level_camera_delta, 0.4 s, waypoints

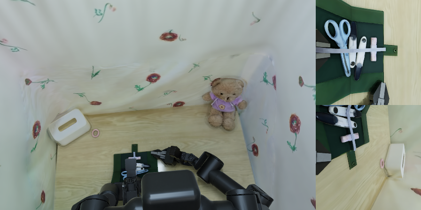R -20 1346 310, -90 37 24, 26 0 97, 0. L -110 1276 168, -2 93 36, 100 0 7, 10. Camera 1366, 0 92 40, 100 0 0

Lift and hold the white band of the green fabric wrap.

R501502500500500499500 L499490513495500500497
